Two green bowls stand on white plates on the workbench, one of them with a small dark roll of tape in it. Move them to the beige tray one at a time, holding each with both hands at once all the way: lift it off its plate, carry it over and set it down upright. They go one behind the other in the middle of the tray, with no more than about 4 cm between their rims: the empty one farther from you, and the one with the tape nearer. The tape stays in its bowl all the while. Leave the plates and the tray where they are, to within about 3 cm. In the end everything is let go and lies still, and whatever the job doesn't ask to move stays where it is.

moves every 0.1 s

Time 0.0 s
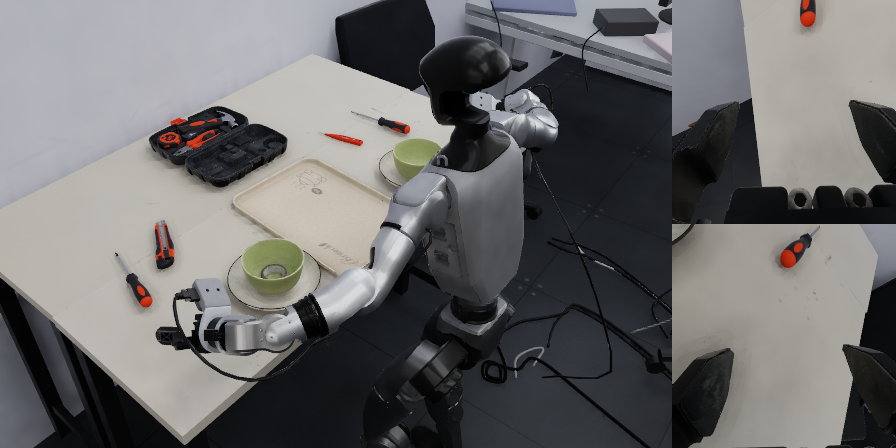C539 R579716616431557545507444583084e607682552 L432709434429552548570545555084e505681430

R496495498498501502500 L505495511501502499500
R492489496496503504500 L510490523502504499500
R486481494494505508500 L516483546506507499500
R481476494494506510500 L519478561508510499500
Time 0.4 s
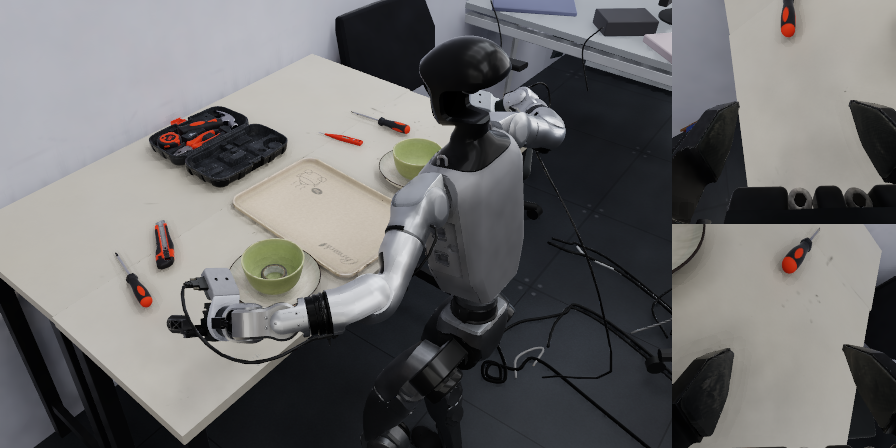C539 R577714614431558544512450586084e610681550 L437708442434554553575542551084e511681426

R479476494493507511500 L526480573509511497500
R480477493493507511500 L530482577509512497500
R482480493493507511500 L534489579509512495500
R484482492493507511500 L536493578508512494500
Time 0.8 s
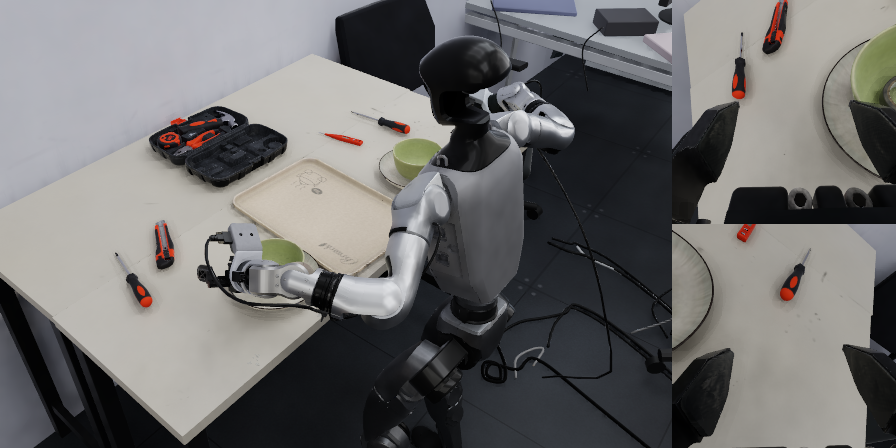C539 R571708611429555544523459588084e613679546 L447703469446551566584534543084e514682424

R485484492493507510500 L539498576508512493500
R486486492493507509500 L541499575507512493500
R487488491493508508492 L543500573506512492493
R488491491493508508492 L545502572504511491493
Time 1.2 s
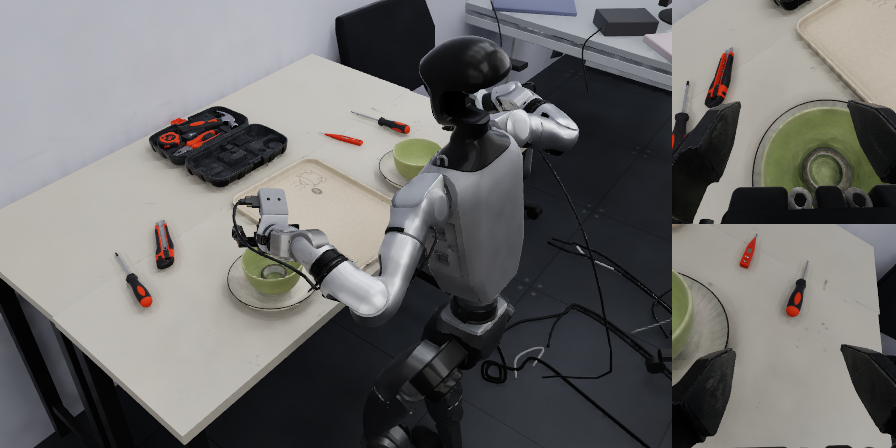C539 R566705607427552545534470589079e615679544 L460701496460548578592524532080e509684429

R489494489493508508488 L547505569503511490488
R490495489493507508492 L550507568502511489492
R491496488492508507488 L553510565501511488487
R491497488492508506491 L556512564499512488491
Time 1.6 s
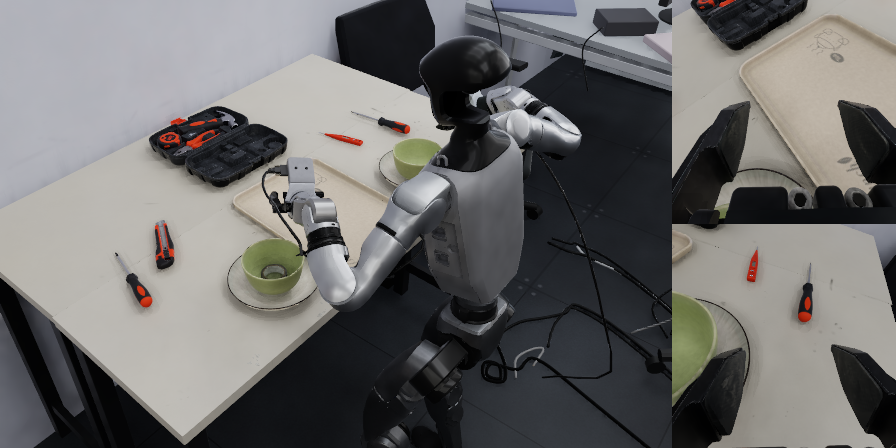C539 R562704603427551546543482588064e615681542 L476700521475546585597513521064e499690443

R492498486492508506487 L558513561497512489487
R493498486492508506491 L557511560497512490491
R494499485491508506490 L558512558495512490490
R494499484491508505494 L558511557495511491494
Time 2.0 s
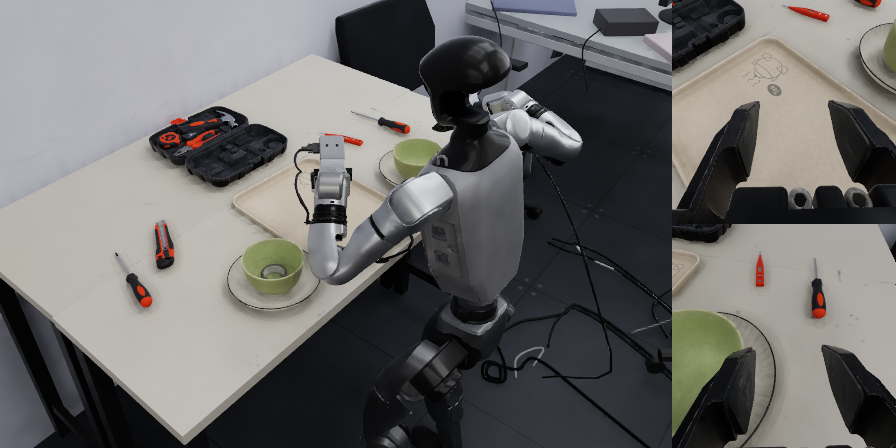C539 R559704598428551548552494585050e616683540 L496702543494549587600501506051e496697466

R495499483491508505500 L559508557495512492500
R495499482491508505500 L560508556495512492500
R496499482490508505500 L559506555495511493500
R496499481490508505500 L558504556496511494500
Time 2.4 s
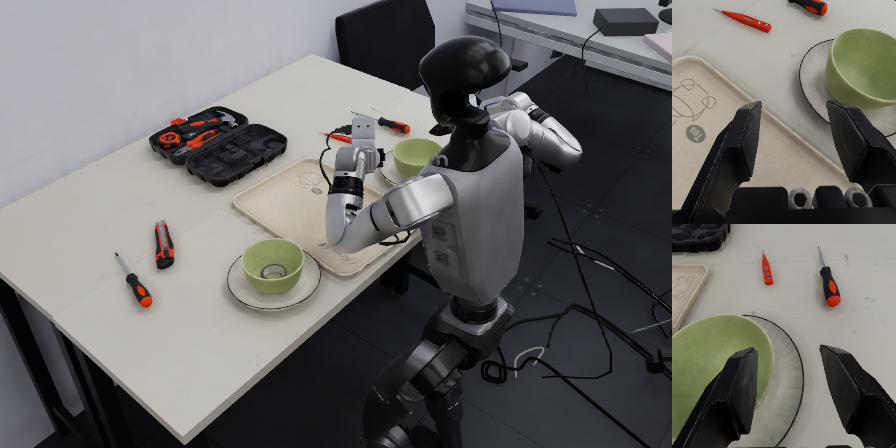C539 R557705593430552548559505580048e615685537 L515704560511553584599490493049e502697486

R497499483491507504500 L552502550497510495500
R497499484492506504500 L547502544497509496500
R498499488494504503500 L536500533499507497500
R499499491495503502500 L527499525499505498500
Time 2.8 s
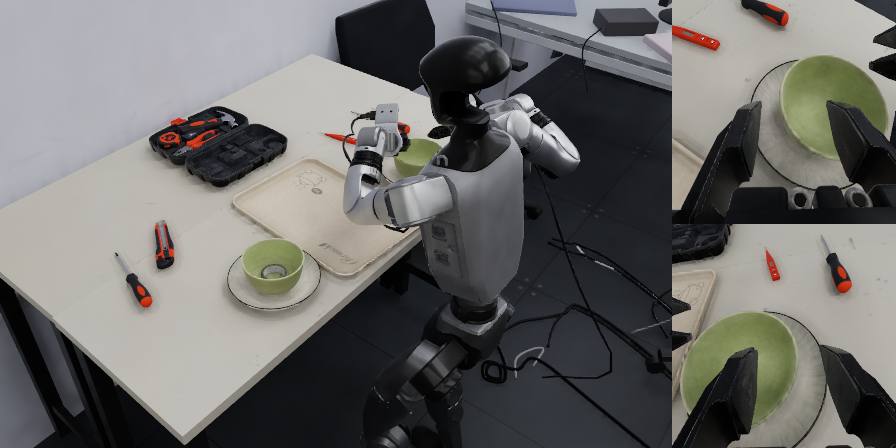C539 R556705587431554548565516574048e615688535 L532706577524555580597482483049e510690501

R500499495498502501500 L515498514
R500499498 L509496507
L506494503503502502500
L507492503503502502500
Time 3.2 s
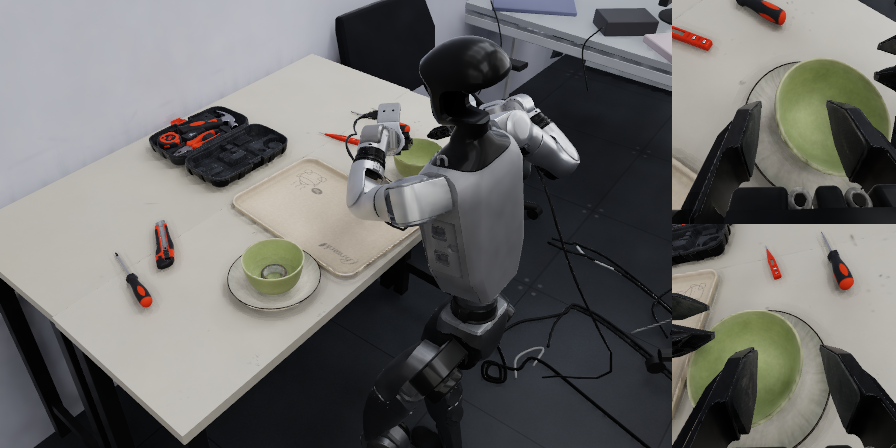C539 R556705586431555548565517574048e614688535 L534707579524556579597481483049e511689502

L506492503503502501500
L507492503502502501500
L506493502
L503496501
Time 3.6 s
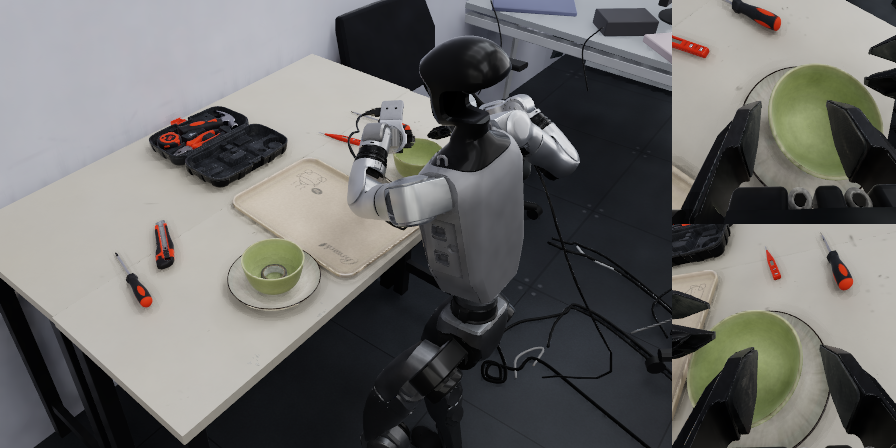C539 R556704586431554548566517573048e614689535 L535705579525555579597482482049e511688503

hold
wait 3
R495506504497499499495 L500504507497501499495
R490511509494498498495 L499510513494501498495
R489522511492498497489 L497520516493501498489
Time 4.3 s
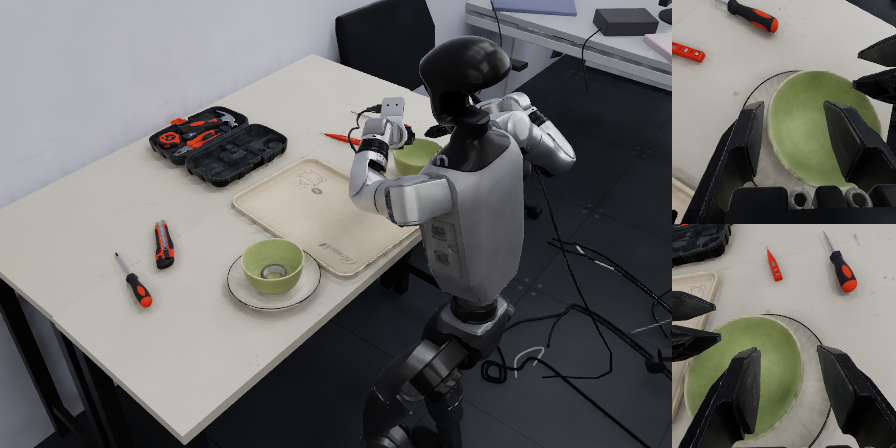C539 R554706588431556546564520574042e613689538 L536706582527557577596481480043e513685506

R492529510491499496492 L495529514492500497492
R496529508494500496495 L494530510495499499495
R498523506498500498500 L494525506
R500515503500500499464 L495516502499499500463
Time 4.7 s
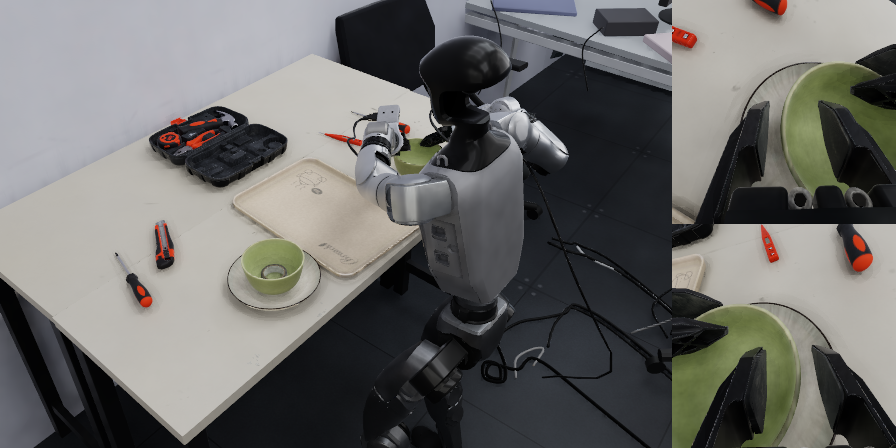C539 R552714590432561541565523573029e610690541 L535714586528560575596479482030e516682508

R500507502501500499464 L497509500499500500464
R500502502501500499478 L499505500499500500478
R499501501500500500492 L500503500500500500491
R499501500500500500492 L501503499500500500491
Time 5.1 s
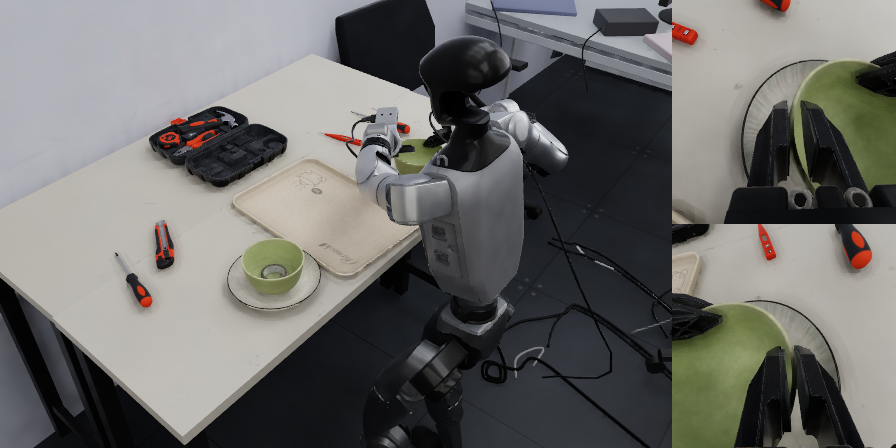C539 R552715591432561542565523572008e610690541 L534715586528561575596479482010e516682508

R499501500500500500492 L501503499500500500491
L501502499
L501503499
L501503499
L501502499
L501503499
L501503499
L501502499
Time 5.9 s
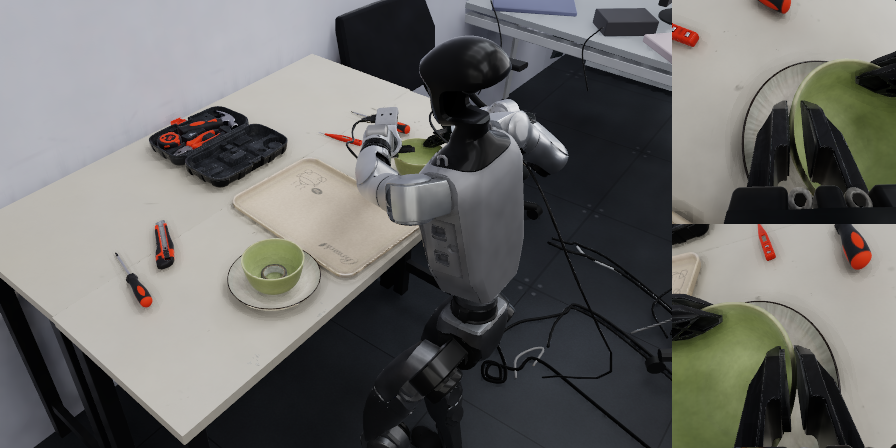C539 R552715591433561542565522572008e610690541 L534715586528560575596479482010e516682508

L501502499
R500492500 L501493498
R500482500 L501484498
R487472501500497500492 L489474499499498500491
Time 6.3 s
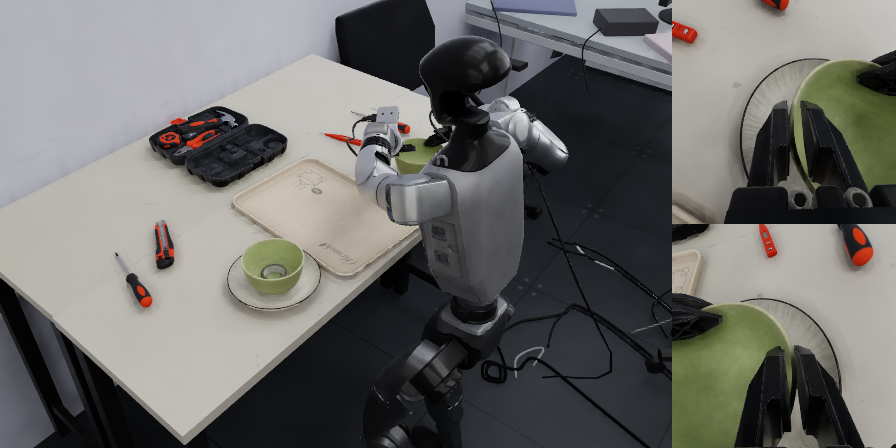C539 R552715590433563540565523572008e610689541 L534714585528562574596479482010e516682508

R474465505502494501492 L476467501501495500491
R454474505502489501492 L458475498500490500491
R441486504500487501492 L446487495499486499491
R431495500499484501492 L437494491499484499491
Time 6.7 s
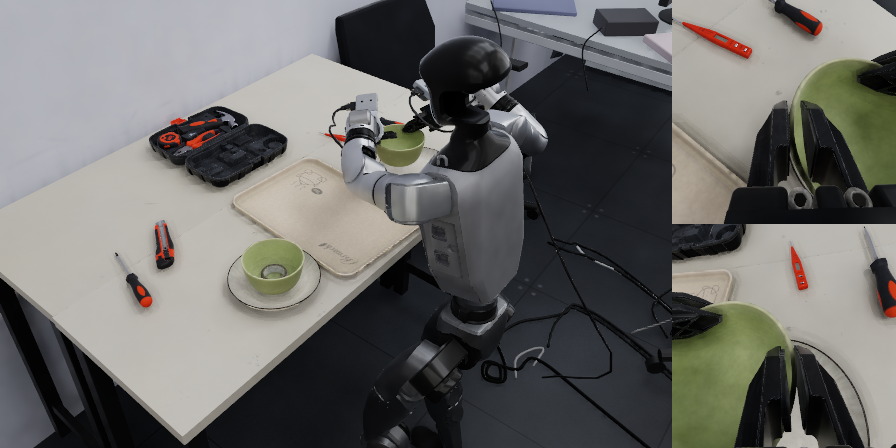C539 R536706592429562532555521581008e600686554 L518706585517561577598479494010e509679506

R429499497499484501492 L435497488500483499491
R428500491500483501492 L435498482500483500491
R428500487500482501492 L436498478500482500491
R429498480501482502492 L438497471500482500491
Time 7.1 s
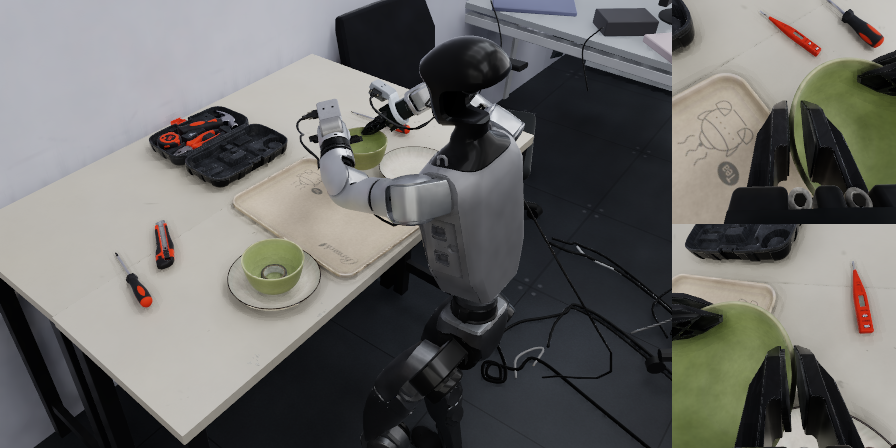C539 R511706589424563516537522590008e581684563 L495706578501562579596478515010e501681500

R431497475501482502492 L443496466501483500491
R434498468501482502492 L444497460501482501491
R437499465502482502492 L449496458502483501491
R443503464502484502492 L453501458501485501491
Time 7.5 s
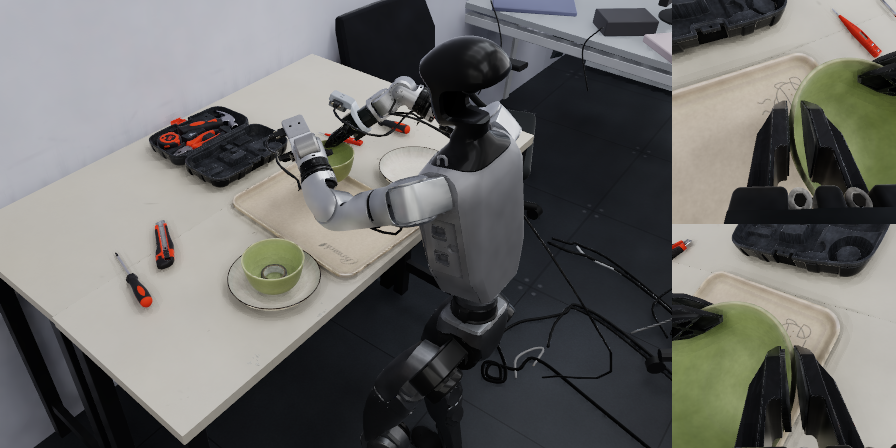C539 R489709577422563498517523596008e563682563 L476709563484563576591479536010e495687489

R449506465502485502492 L458503460502486501491
R462510475502489502492 L470508471502490501491
R470511482502492503492 L478511478502493501491
R482510491503496503492 L486509490503496502491
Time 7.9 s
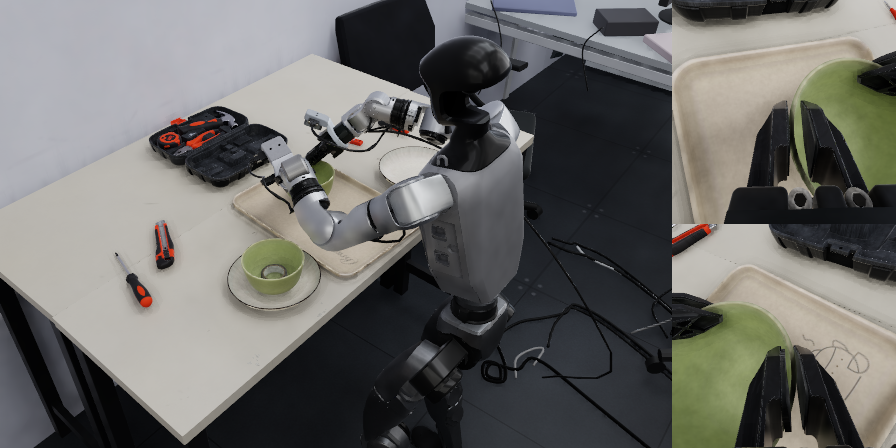C539 R477715567423563488505525597008e552681559 L466715552476564573586478547010e494691481

R489506499503498503492 L492506498503498502491
R493502502503499504492 L496503503503499502491
R494503501502499503492 L497504502
R496503500 L499504501
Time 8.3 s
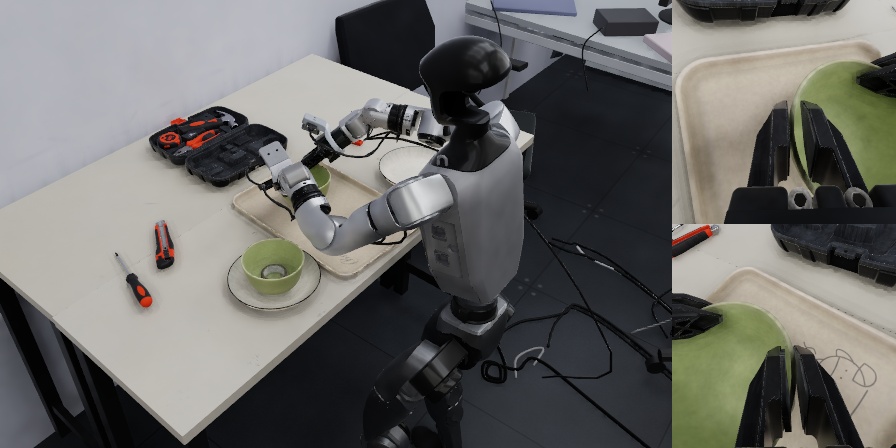C539 R475717568421560488503524597008e551682557 L465717552473561575585479548009e494693480

R497502498 L500503499
R499502497 L501504498
R499502497 L501504498
R499502497 L501504498
R499502497 L501504498
R499502497 L501503498
R499502497 L502504498
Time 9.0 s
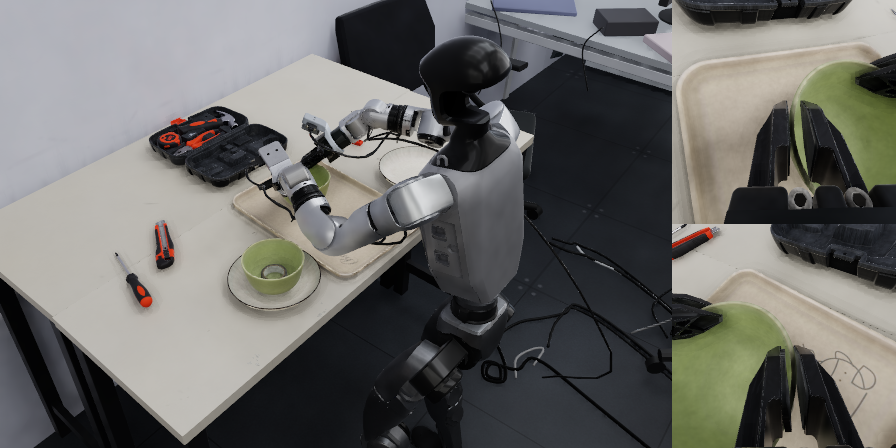C539 R475717568420559488503524597008e551682557 L464716552473560575585479548009e495693480

R499502497502500498528 L501504498499501499528
R499502497502500498528 L501504498499501499528
R498500497501499499521 L500501499499500500521
R496494499 L496495500
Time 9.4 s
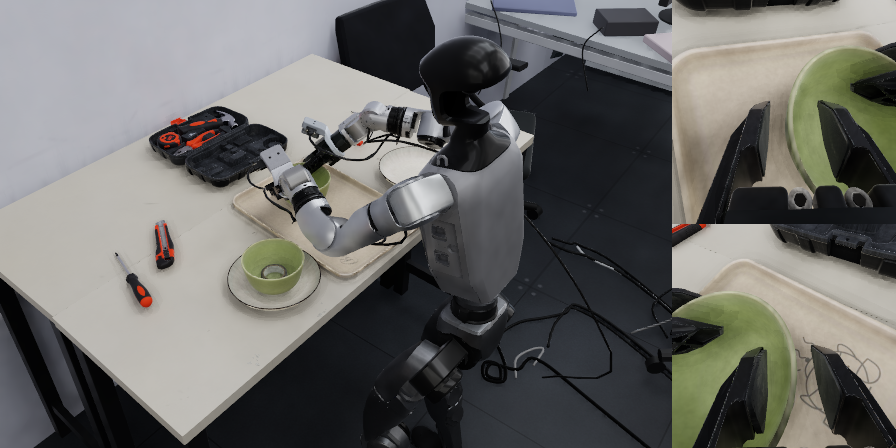C539 R476719567422562489504523597035e551682557 L466719552475562574585478547036e495693479

R497494500 L496495500
R498495501 L497495500
R499497500 L498496501
R499485500 L499484501
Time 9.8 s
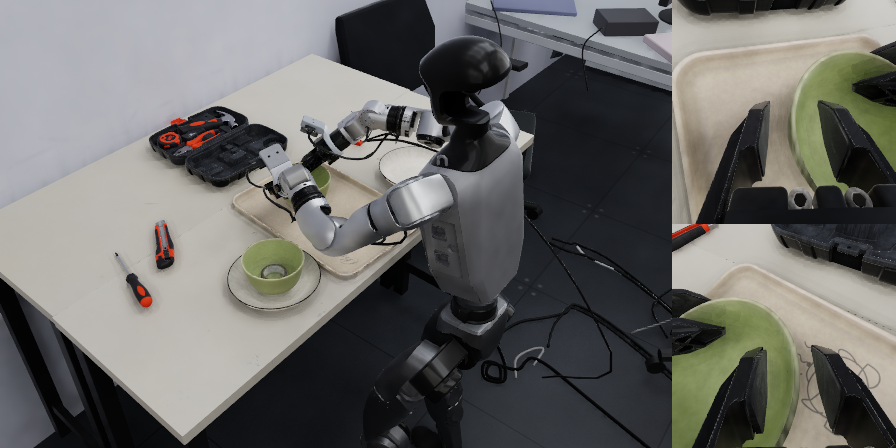C539 R475718567422561488503522597035e550682557 L465717552474562574585479548036e494693479

R500472501 L500472500
R497458490499500503500 L498460488503499501500
R492450477499499506500 L496453477505497502500
R485464452499496511500 L489466452509493506500
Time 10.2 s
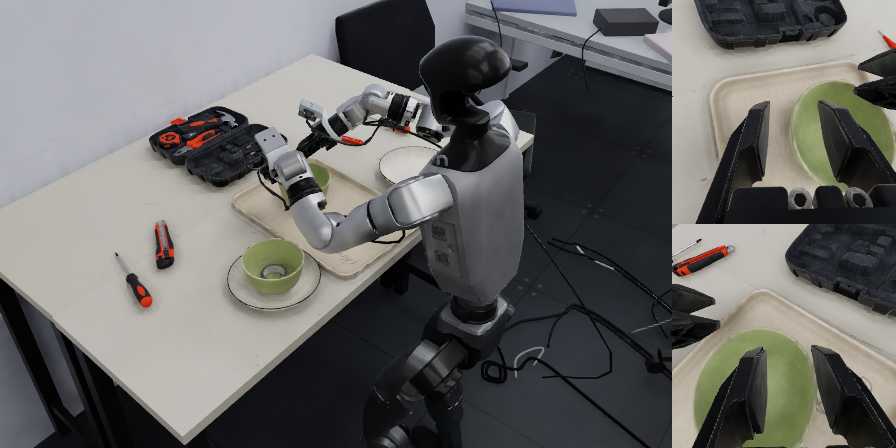C539 R473705563419558489502520598035e550680557 L462704547469557576584480550036e493691476

R480479436499495515500 L486483434512491508500
R480492424498494515509 L485493421512489509508
R482491427499495514509 L490486427513491510508
R487494426500495510508 L494486425510492508508
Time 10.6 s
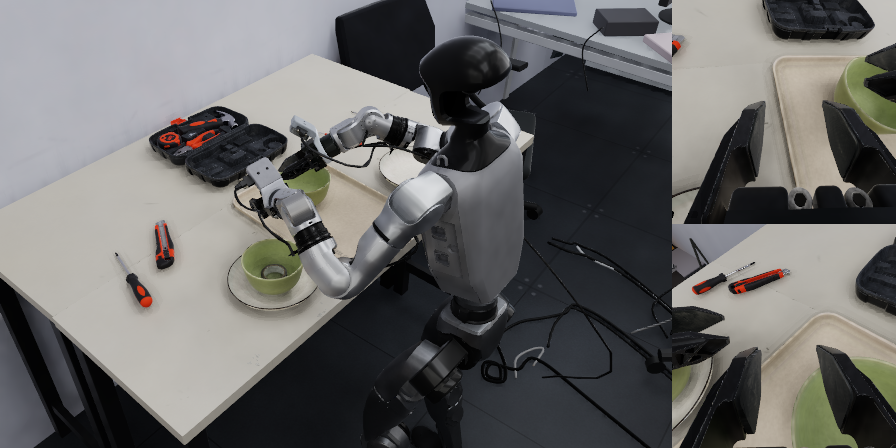C539 R466702537413545481491522597044e547689549 L458704519455547575579482559044e500698453

R491499425502494506500 L495489423507493506500
R495502427503494502500 L498489422504493504500
R498503426503493500500 L499490421502493502500
R502505433503494497500 L501491429500494501500
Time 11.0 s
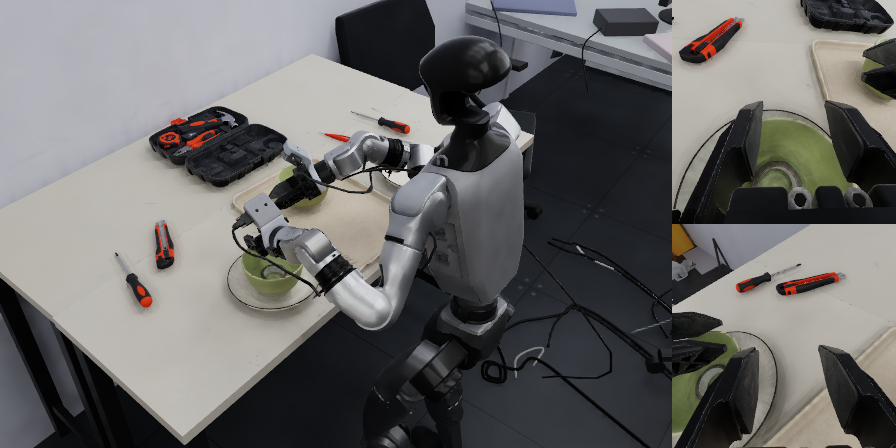C539 R464701510413542475481519596046e542692537 L458704491448545573574481565047e513695433

R503506440503495496500 L501491436499495501500
R503507459503497496500 L499493451499496501500
R502506468502497497500 L498496461498496501500
R502505484 L497499477499497501500
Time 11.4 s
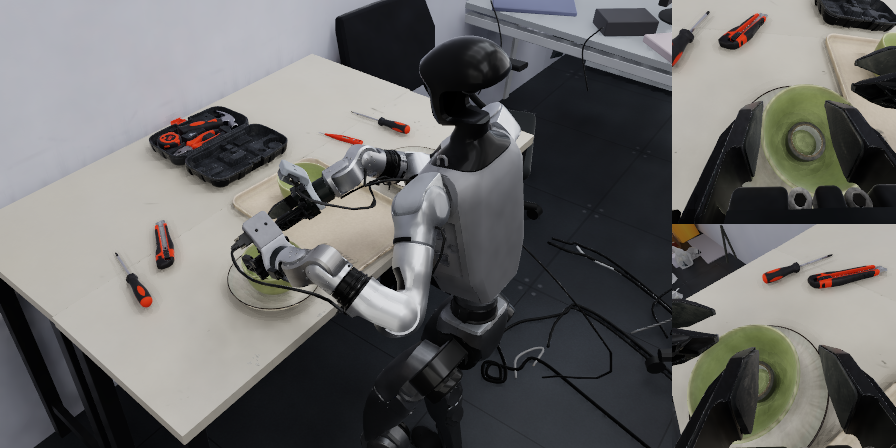C539 R464702496415545472478518596046e539692529 L459701477446544571573482566047e521690426

R501503491 L498501486499497500500
R501502497 L498503491
R501502496 L499504492498498498500
R502502496 L500504492498498498500
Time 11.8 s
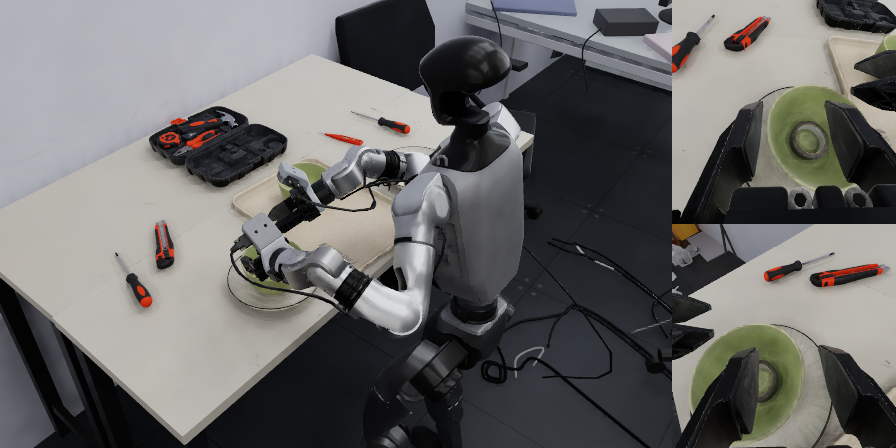C539 R464702495415546472478517596046e539691528 L458701476445544571572482567047e522690425

R502502496 L500504493498498498500
R501501497 L500503495
L500502497
L500502498
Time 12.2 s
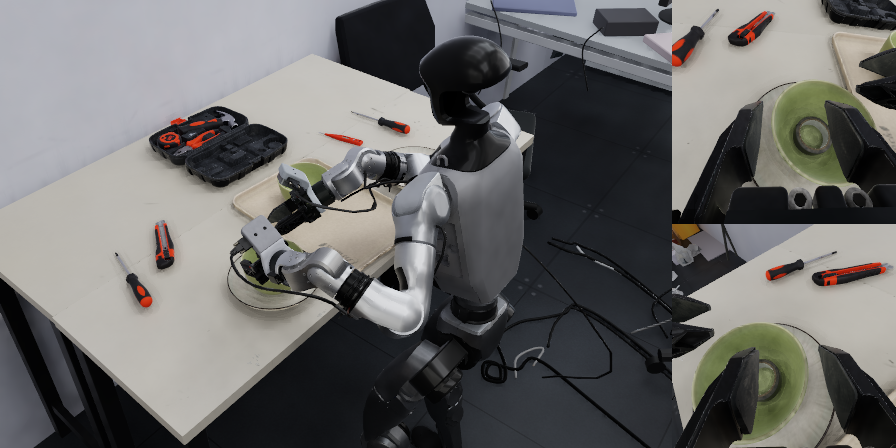C539 R464702494416546472478517596046e539692528 L458702474444545570571482568047e522689425

L500501499
hold
hold
R495507500499499497500 L495507505499501497500
R489514500499499494500 L490515509498501495500
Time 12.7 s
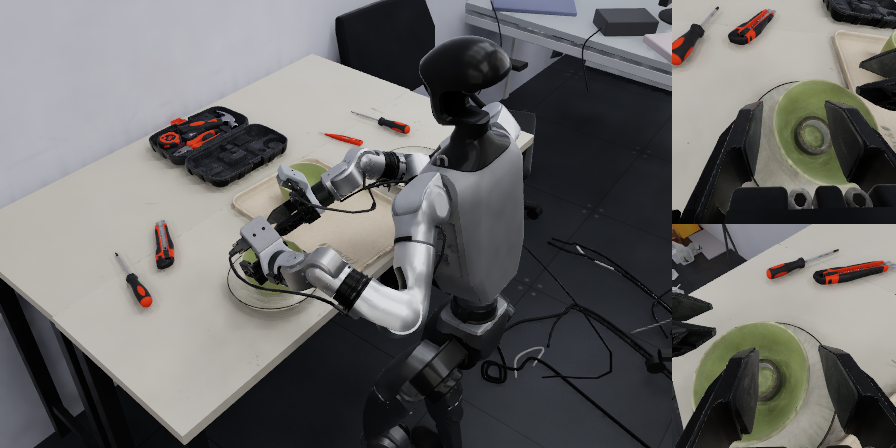C539 R464703494416546471477518596046e539691528 L458702474445546570571482568047e522689425

R486522501498499492489 L488525511497501493490
R486528504498500492489 L490533508497501492490
R490527504498500495493 L492530505498501495493
R492523504 L495525504
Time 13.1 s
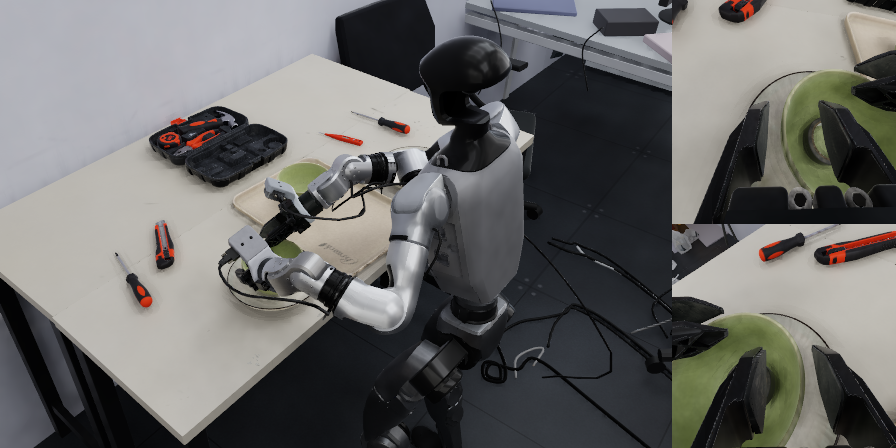C539 R459712495421553469478522595036e536687526 L454712477450552569570478568037e516690428

R496513503500500500464 L497514503500501500463
R498506500501500500464 L499506502500501500464
R499500500501500501478 L500501502500501501478
R499500501501500500491 L502499503501501500492
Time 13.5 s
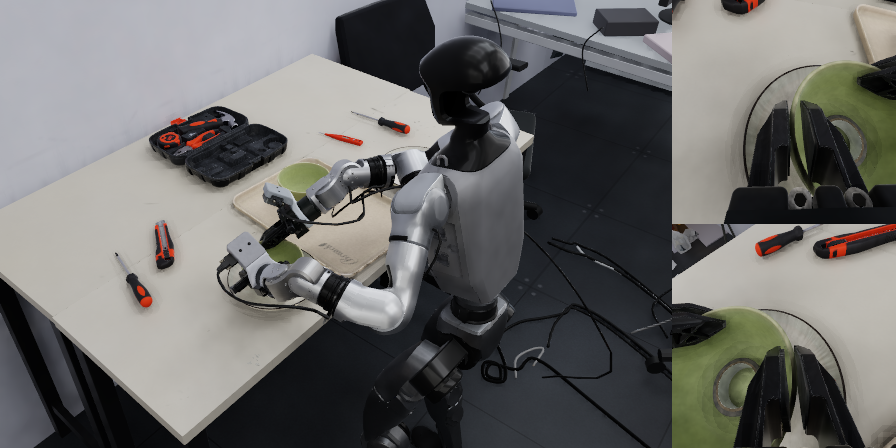C539 R459714495421553469478522595009e536687525 L453715477449553568570479569009e516691428

R499500501501500500491 L502499504501501500492
R500500501501500500491 L502499504501501500492
L502499503
L502500503
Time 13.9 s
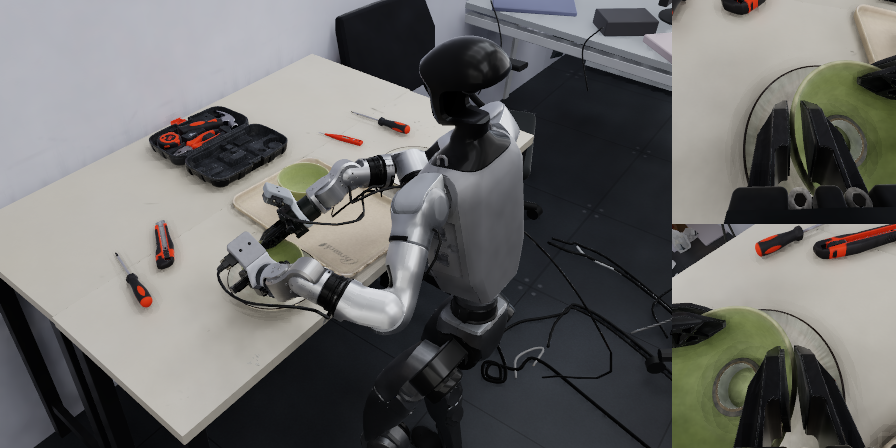C539 R459714495421553469478522595009e536687525 L453715477449553568569479569009e516691429

L502500503
L502499503
L502499502
L501500502
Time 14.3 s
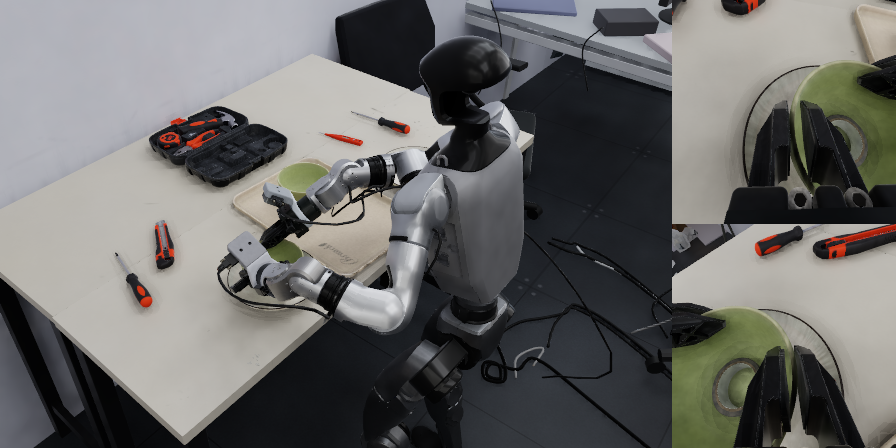C539 R459714495421553469478522595009e536687525 L453715477449553567569480569009e516692429

L501499502
L501500502
R500491500 L501490502
R500481500 L501481502
R502471511499503501491 L502471514501504500492
R504466523498506501491 L503465526502507501492
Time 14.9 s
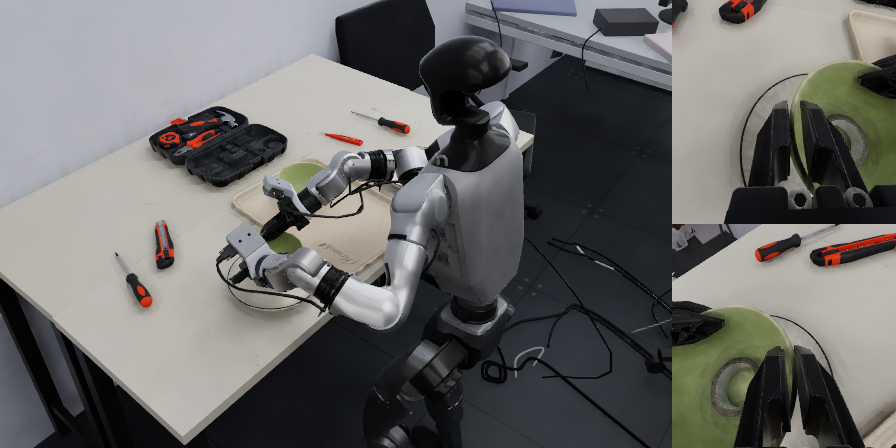C539 R459709497421554472479520596009e536687527 L453710480450554568571480568009e513690429

R512474541498510501491 L508475546502511500492
R518486553498514500491 L513486559502515499492
R526493561498517501491 L520495569501518499492
R531495564499518501491 L525497570501519499492
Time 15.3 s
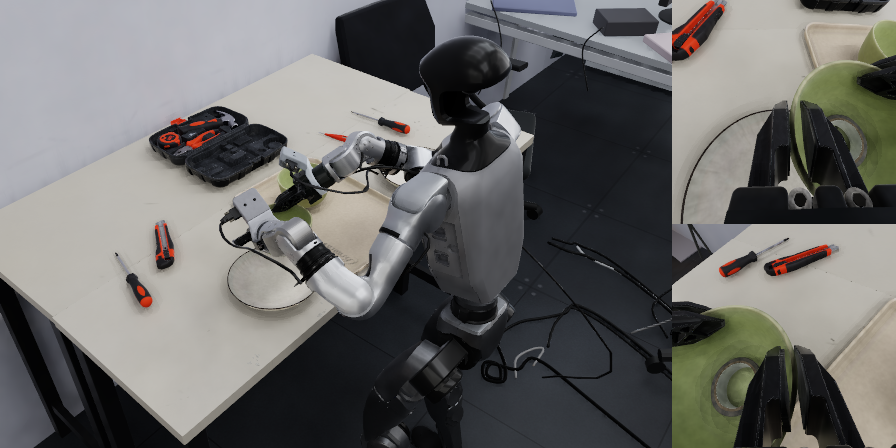C539 R466705516417553485496522598009e542693534 L457705500463554575581480555009e503690437

R541496560500519501491 L535499567501520499492
R547496555500519500491 L542499563502520499492
R555498547500518500491 L550500556502520499492
R558497543500518501491 L555500552502520499492
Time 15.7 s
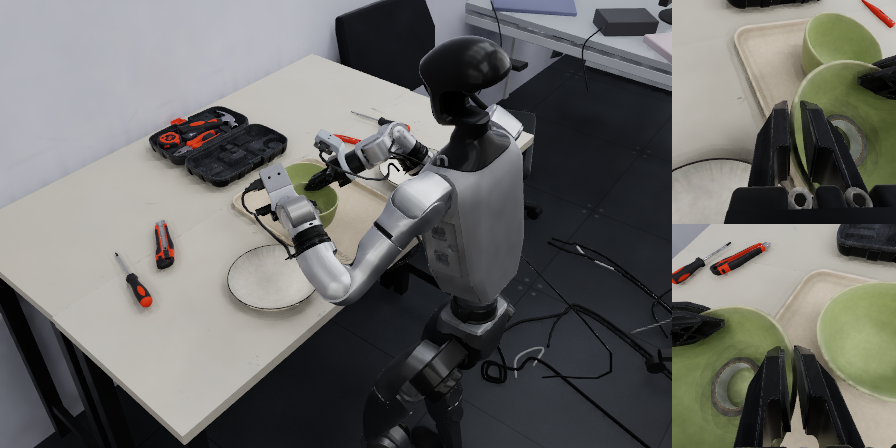C539 R484705534416554504519521596009e555702536 L471706520481554582591479535009e497693447

R557503533500516502491 L554504542502518500492
R553507527501514502491e550516504 L552509535501516500492
R540512518501510502491e550510507 L541515525501512500492
R528515513501508502491 L530518520502509500492
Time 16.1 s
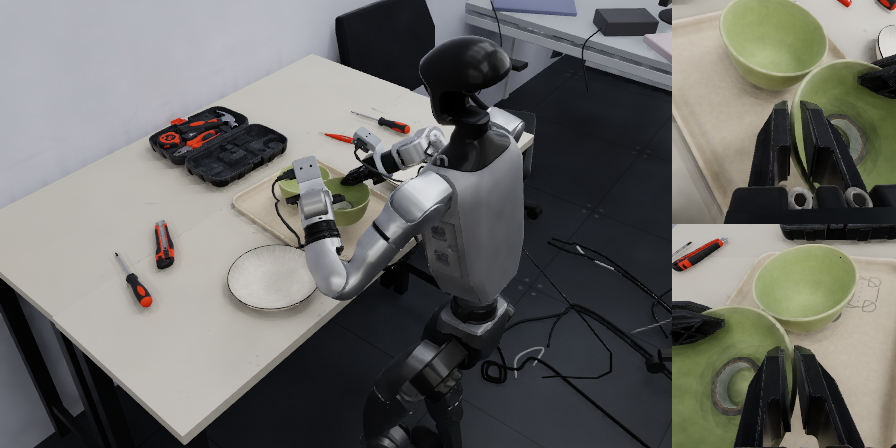C539 R502710543418554517533521592009e571708535 L487711531495554584596479519009e498697454

R513515506499505502491 L516517511501505500492
R504512503500502503491 L508514507502503501492
R499510501 L503511504
R498510500 L502511503
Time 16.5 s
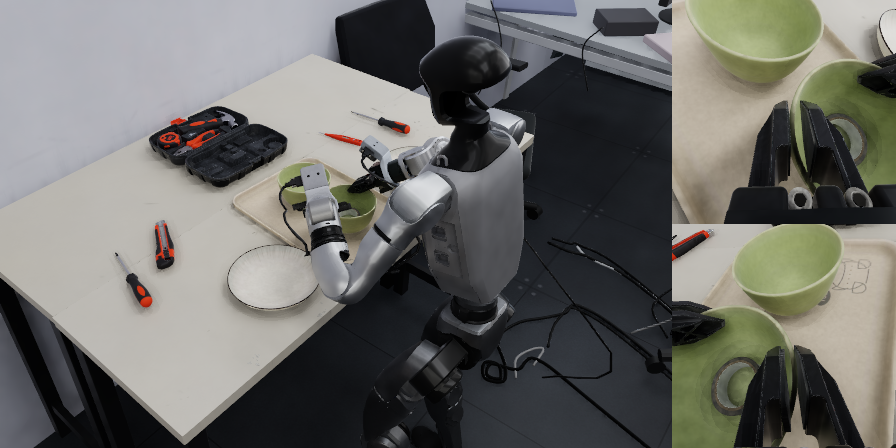C539 R504715544418554520535520591009e579708535 L490716533497553584596480516009e500699454

R497505500 L502506502
R498501500 L502502502
L503501502
L503501502
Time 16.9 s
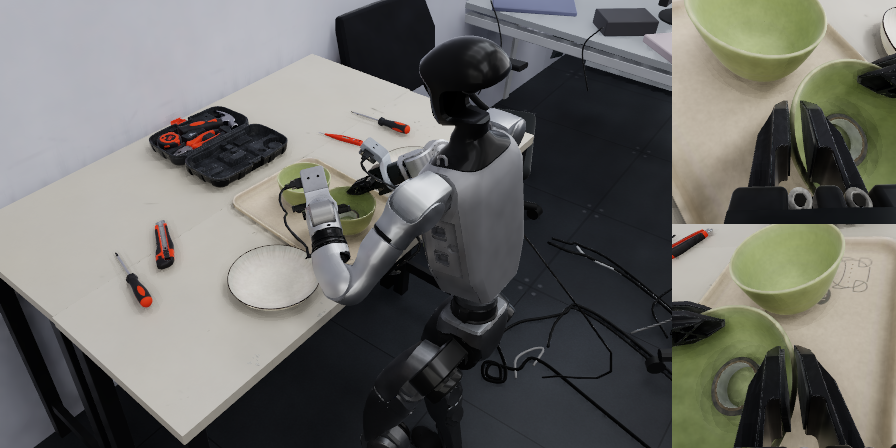C539 R504716544418553520535520591009e580708535 L489717533497553585597480516009e500699453

L503501502
L503501501
L503501501
L504501501
R499500499499500500528 L504501501500501498528
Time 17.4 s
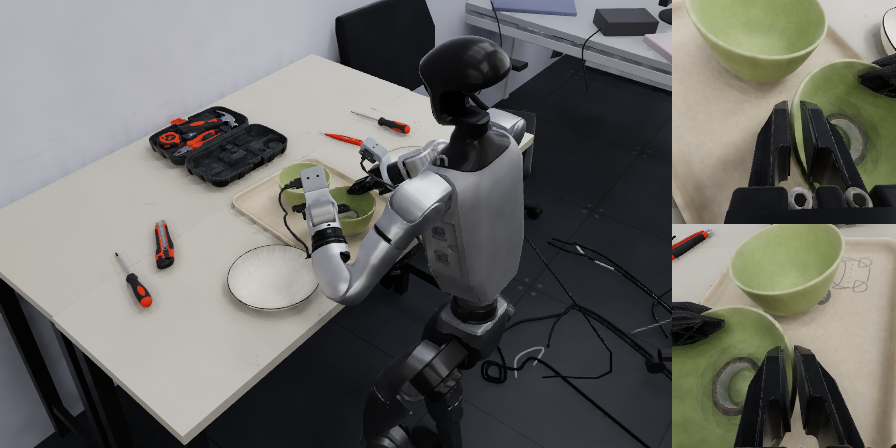C539 R504716544417553520536521591011e580708535 L490717533497553585597480516012e500699453

R499500499499500500528 L504501501500501498528
R501501498500500499521 L501501501500500499521
R502503499 L496500500500498501505
R502502499 L496500500
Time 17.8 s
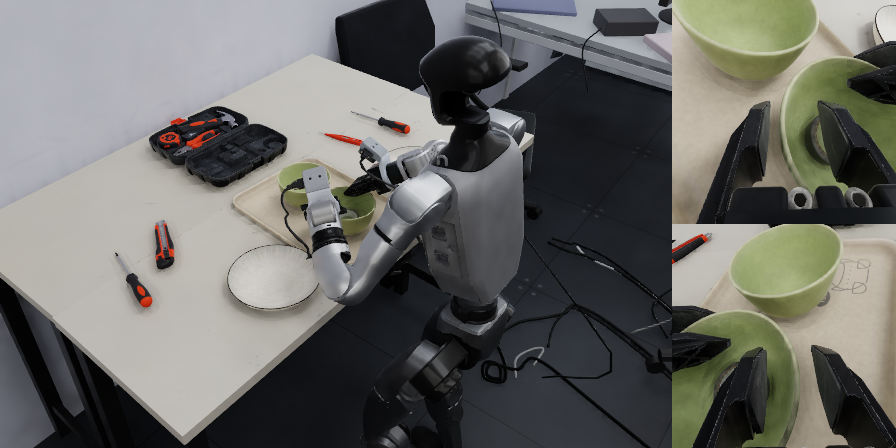C539 R504716544418553521536521591035e579708534 L491717533499553585596478514036e501700454

L497499500
L498499500
R502488500 L497486499
R503475502 L496474498
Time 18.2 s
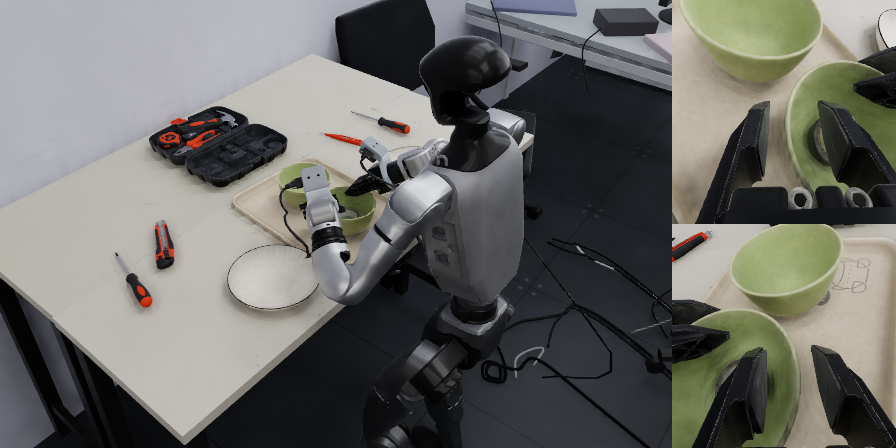C539 R504714544418553521537521591035e579708534 L490715533498553585596478516036e500699453

R512464511502501507513 L488464490506499501513
R522463518504502512513 L480462483513498502513
R525473521505503511515 L477471481513498502514
R519477517503502510508e529493510 L479475486511498503508
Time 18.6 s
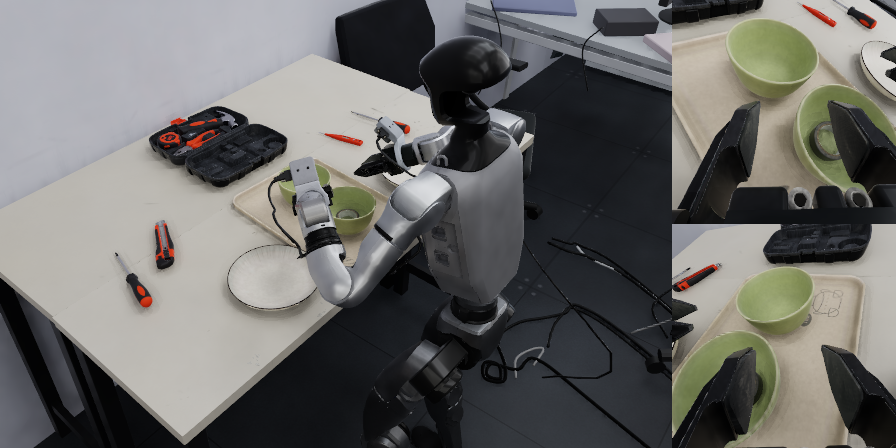C539 R510704549414544524536521591051e581708536 L485706529497544590596477515051e499696449

R510488510501501506500e519494508 L486486492506499502505
R504493506500501503500 L491494496
R499496502 L495498499
R500499502 L496500499
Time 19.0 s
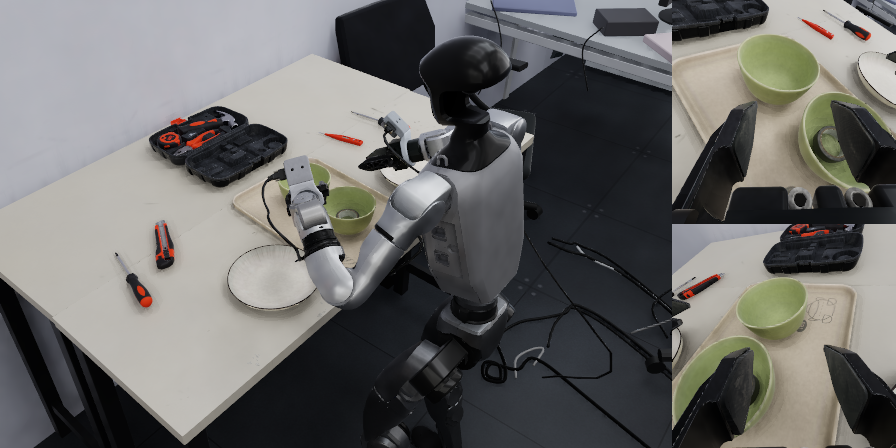C539 R512701550412540524535522591054e586706538 L482702527496539592596476514056e500695447

R500500503 L497500499
R500500503 L497499499
R501500503 L498499499
R500500503
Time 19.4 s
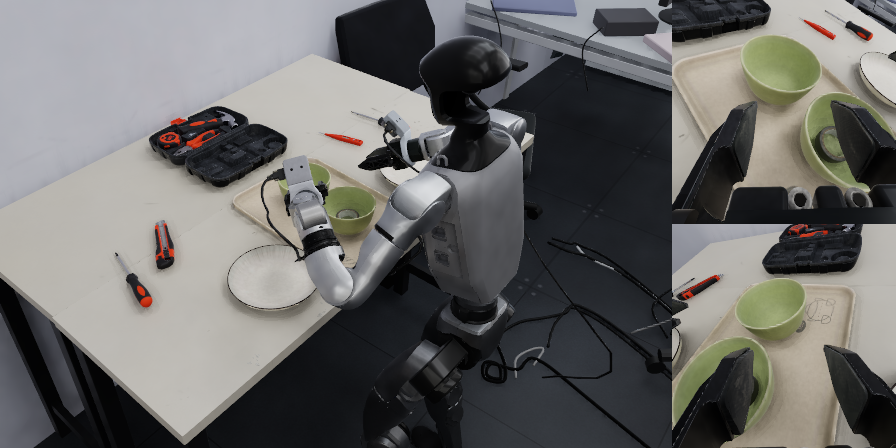C539 R512701551412540525535522591054e586706538 L482702527495539592596477515056e500695447

hold
hold
hold
hold
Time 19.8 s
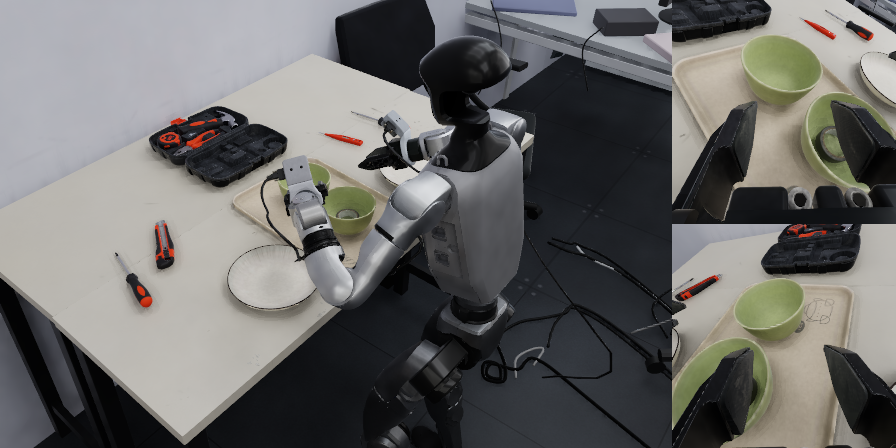C539 R512701551412540525536522591054e585706538 L482702527495539592596477515056e500695447

hold
hold
hold
hold
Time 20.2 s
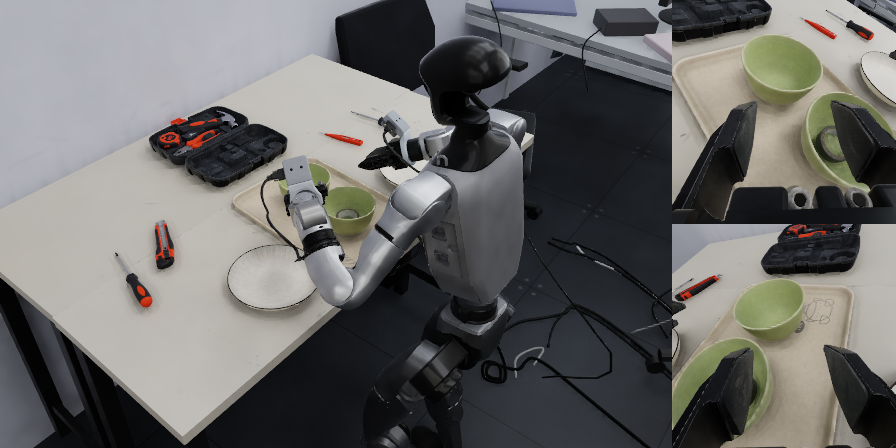C539 R512701551412540525536522591054e585706538 L482702527495539592596477515056e500695447

hold
hold
hold
hold
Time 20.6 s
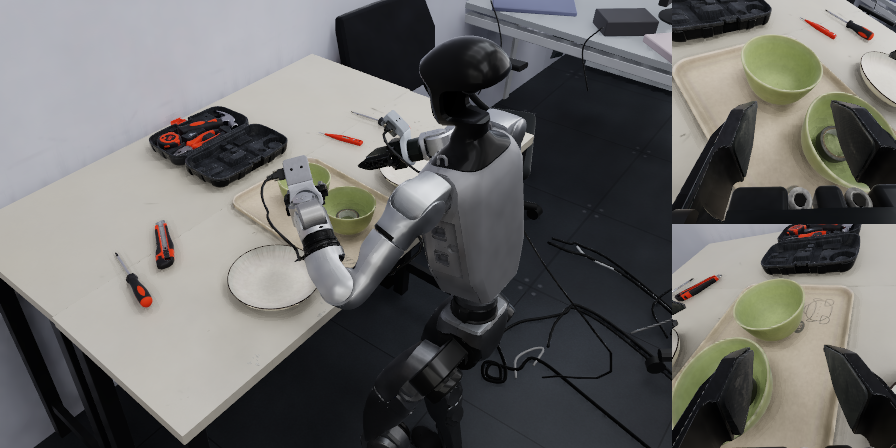C539 R512701551412540525536522591054e585706538 L482702527495539592596478515056e499695447

hold
hold
hold
hold
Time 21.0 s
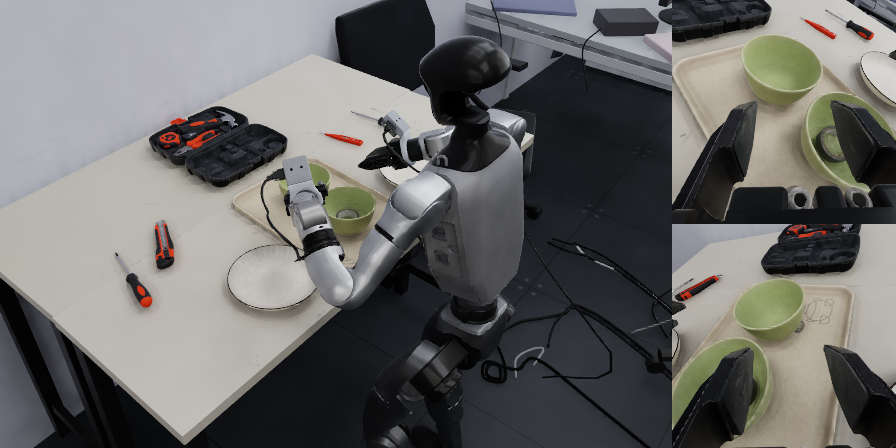C539 R512701551412540525536522591054e585706538 L482702527495539592596478515056e499695447

done
